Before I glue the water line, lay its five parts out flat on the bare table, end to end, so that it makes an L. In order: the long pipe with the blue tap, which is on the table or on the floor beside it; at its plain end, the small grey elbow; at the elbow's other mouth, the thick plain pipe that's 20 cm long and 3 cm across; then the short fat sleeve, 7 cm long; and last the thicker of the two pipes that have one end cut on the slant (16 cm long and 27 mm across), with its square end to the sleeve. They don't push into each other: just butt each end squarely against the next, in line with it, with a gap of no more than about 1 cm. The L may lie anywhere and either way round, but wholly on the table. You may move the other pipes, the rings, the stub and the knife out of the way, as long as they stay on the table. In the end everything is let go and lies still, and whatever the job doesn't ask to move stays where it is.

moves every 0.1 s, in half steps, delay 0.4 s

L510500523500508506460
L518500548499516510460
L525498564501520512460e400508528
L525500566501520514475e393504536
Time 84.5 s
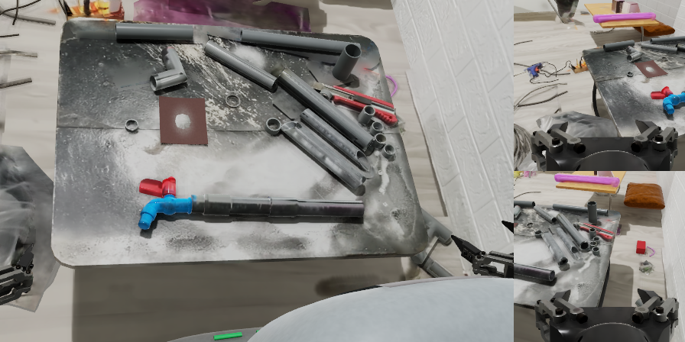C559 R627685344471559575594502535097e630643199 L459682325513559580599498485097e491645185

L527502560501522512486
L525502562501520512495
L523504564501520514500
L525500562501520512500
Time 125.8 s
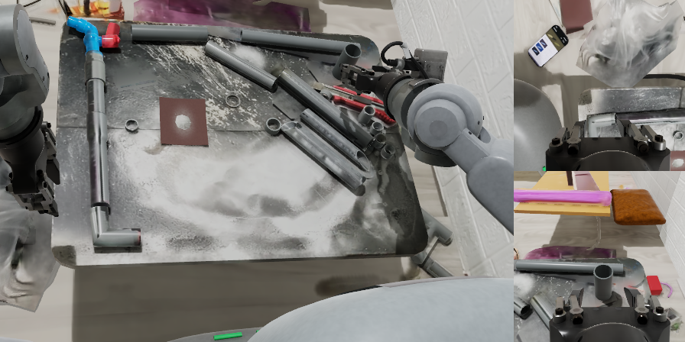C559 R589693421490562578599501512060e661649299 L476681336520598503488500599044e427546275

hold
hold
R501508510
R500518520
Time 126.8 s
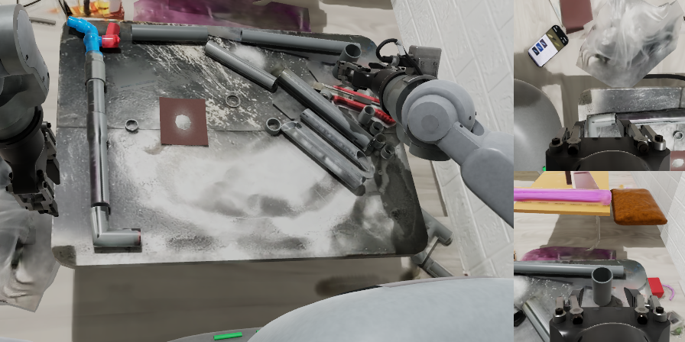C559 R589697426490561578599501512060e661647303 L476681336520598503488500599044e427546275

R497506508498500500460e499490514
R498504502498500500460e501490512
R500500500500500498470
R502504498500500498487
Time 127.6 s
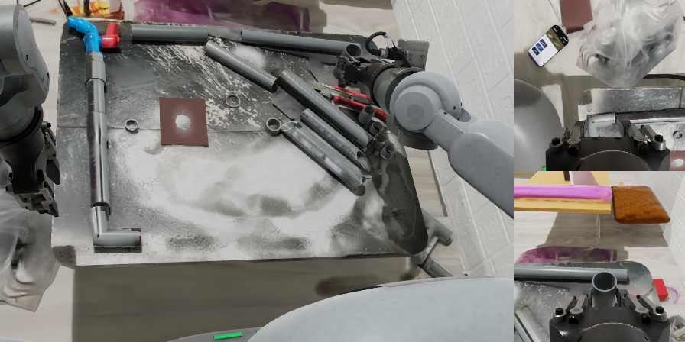C559 R588701432491562578599500511032e659644309 L476681336520598503488500599044e427546275

R481414507496508502490
R465400509490516505490
R431424511485518511490e436492571
R425456512483522511490e422488578
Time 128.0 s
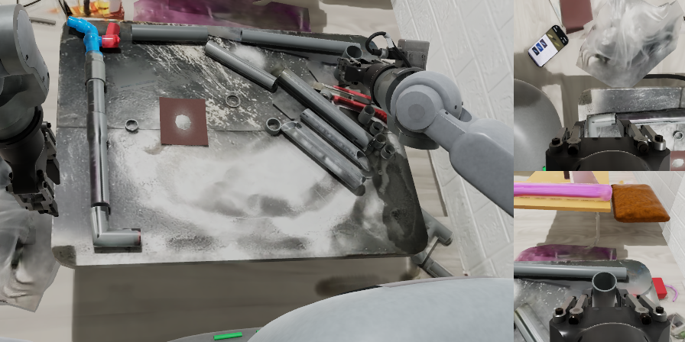C559 R588698430491563577599500512032e658644311 L476681336520598503488500599044e427546275

R425486510481524509490
R421496508481524513490
R425496506481524515490e415484558
R429492507481524515490e423468556
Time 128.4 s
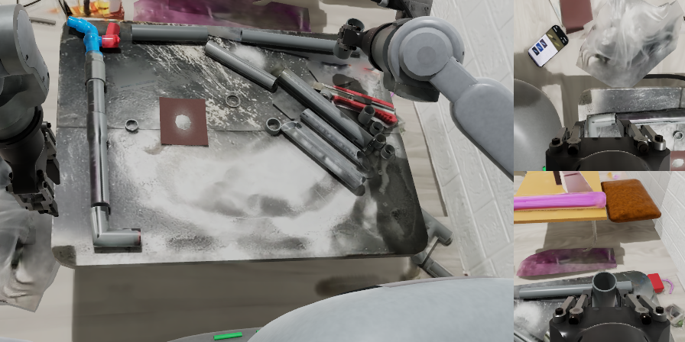C559 R582685431498571571600504498032e651642319 L476681336520598503488500599044e427546275

R444494500481524511490
R447500488479524512490
R453498480481522515490e460468531
R462494477481522515490e491438539
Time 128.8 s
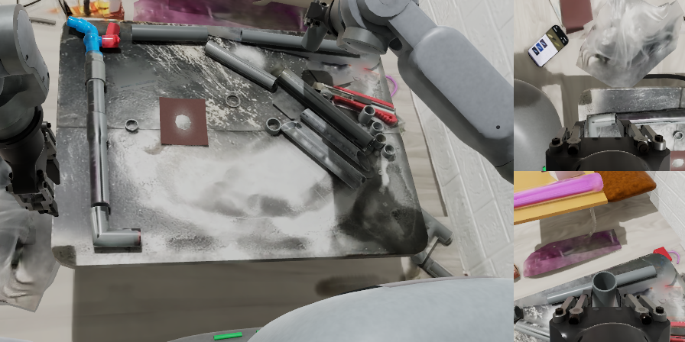C559 R568685432504580559597511479032e634641331 L476681336520598503488500599044e427546275

R480498470481522511490
R490502467483520509490
R493502459483520511490
R495500456483520513490e525454512
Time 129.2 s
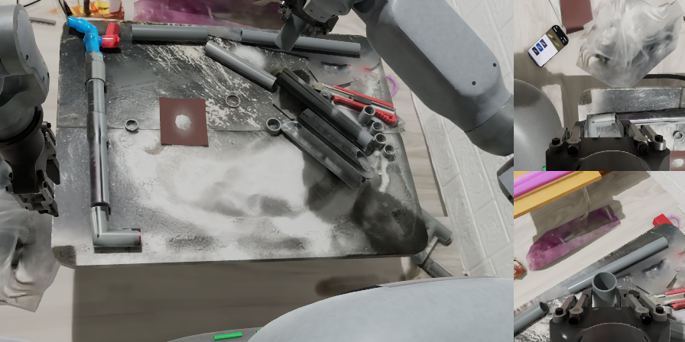C559 R557685428504589545591516461032e623635339 L476681336520598503488500599044e427546275

R500500452483520513490
R504502448483518513490
R503502440483518517490
R507500440485520517490
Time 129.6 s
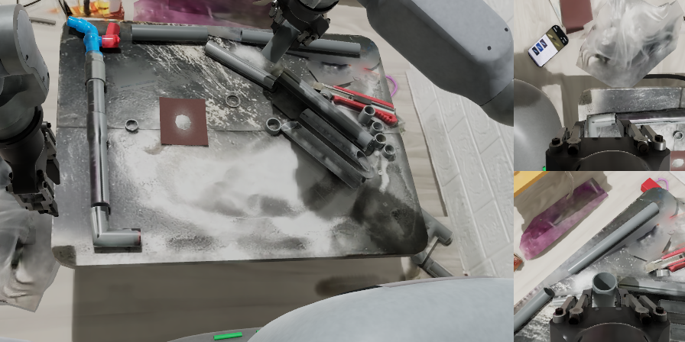C559 R552685418500595530581518444032e626625343 L476681336520598503488500599044e427546275

R511500437485520517490
R511500435485518519490
R513500433487518519490
R513500433487518519490
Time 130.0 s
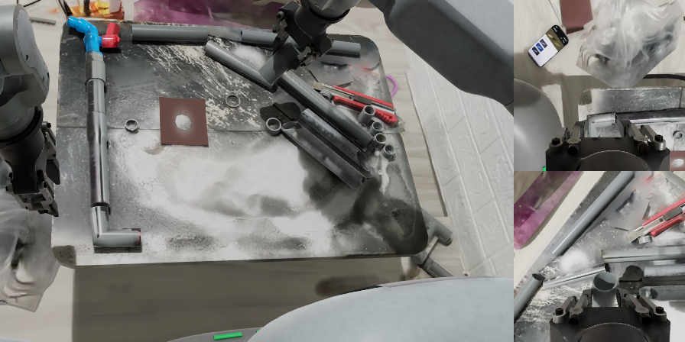C559 R552686408493598519571518432032e632623342 L476681336520598503488500599044e427546275

R509496459493510512490
R511496461493510512490
R510496443490514519490
R513500455493512514490e533538456
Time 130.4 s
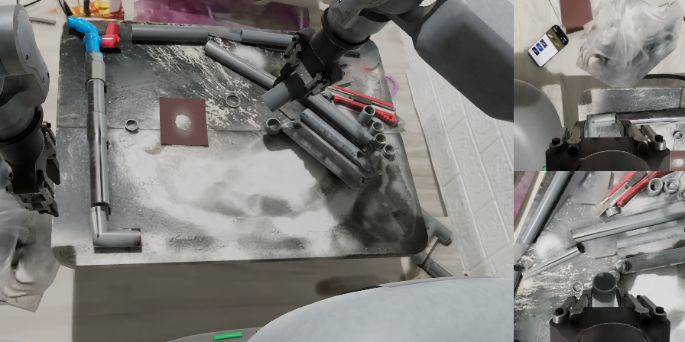C559 R554687393482598509559518421032e642626336 L476681336520598503488500599044e427546275

R515498457495512514490e528542450
R506494442492514519490
R511496457493512514490
R513494459495512514490
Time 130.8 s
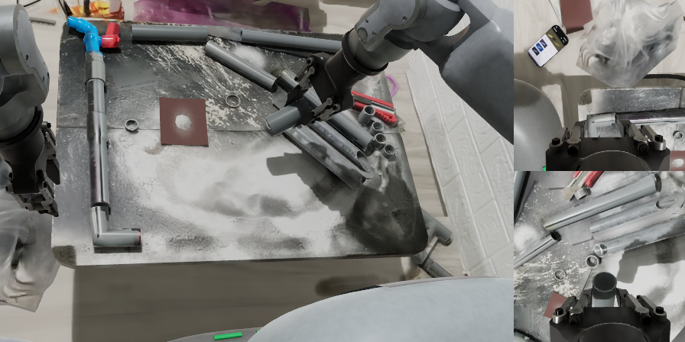C559 R556688382473596504550518415032e650631329 L476681336520598503488500599044e427546275

R512496443494516520490e524560418
R511496455495512516490
R509490459497512516490
R512492447496516520490
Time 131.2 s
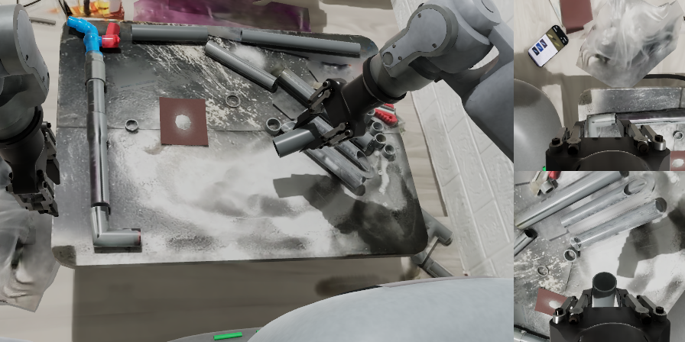C559 R558688372464593502541517410032e657638318 L476681336520598503488500599044e427546275

R509498455495512516490
R509494463499512516490
R509500455499514518490
R509502455497512516490
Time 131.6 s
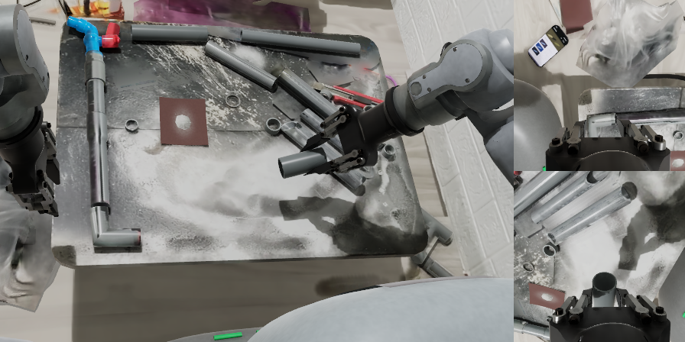C559 R561690359451587501529517406032e661649300 L476681336520598503488500599044e427546275

R506506474499508512490
R503516484501506508490
R503520486500506506490e480524450
R503514488500504506490e475526456
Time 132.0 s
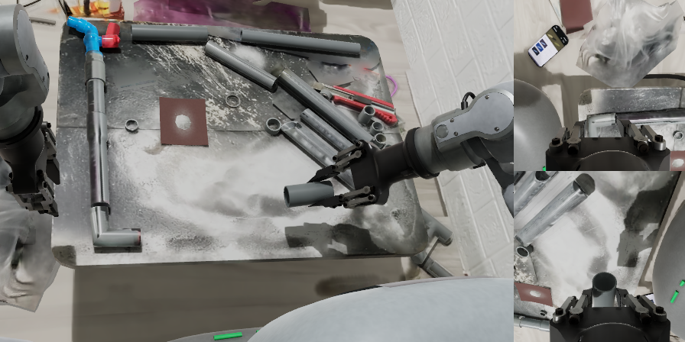C559 R563691349443582503519517403032e662656283 L476681336520598503488500599044e427546275

R499508492500504506490
R502508496
R502506498502504502490
R502506498e484514477
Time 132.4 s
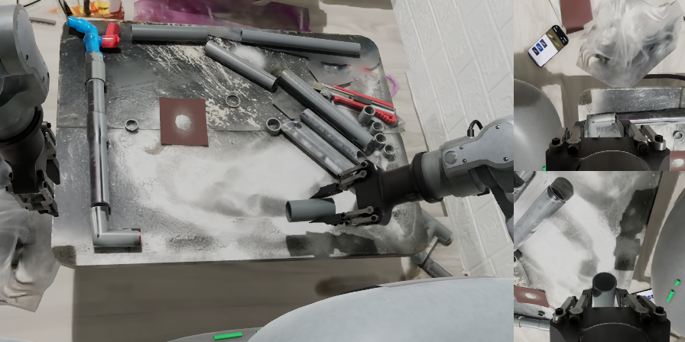C559 R563694346439579504516517403032e660660273 L476681336520598503488500599044e427546275

R502506496500502502490e480516478
R498504496
R502506496500502502490
hold
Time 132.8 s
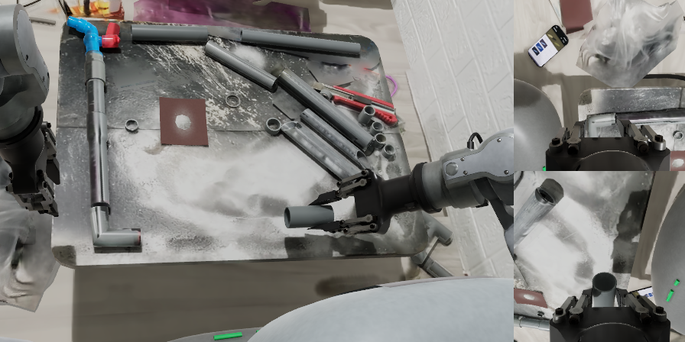C559 R564697345438578506513517402032e658662267 L476681336520598503488500599044e427546275

hold
R500498504
R500498504
hold
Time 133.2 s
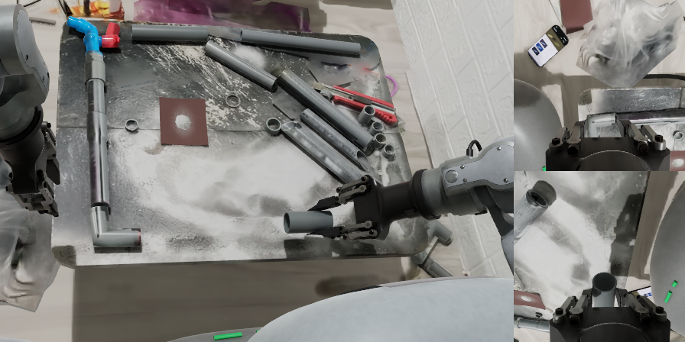C559 R564698343437577505512517402032e656663264 L476681336520598503488500599044e427546275

hold
R504514500494502498490
R508528499488502497490
R510532497486500495490
R506518496492500497490
R502516498494500498490
R500520496492500495490
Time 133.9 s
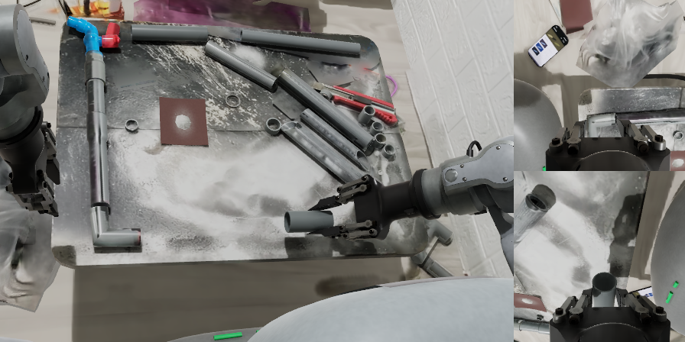C559 R565700344438578504511514402032e656663265 L476681336520598503488500599044e427546275

R500518498492500495490
R498514498492498497490
R500512498494500498490
R500512498
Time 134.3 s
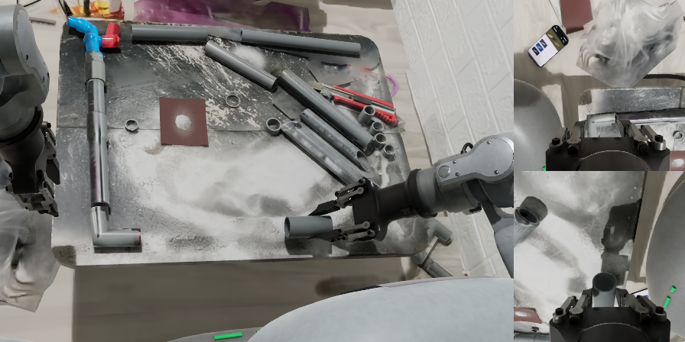C559 R565704344439580500511508401032e655664267 L476681336520598503488500599044e427546275

R500514496496500500490
R500512496
R500508498
R498504498
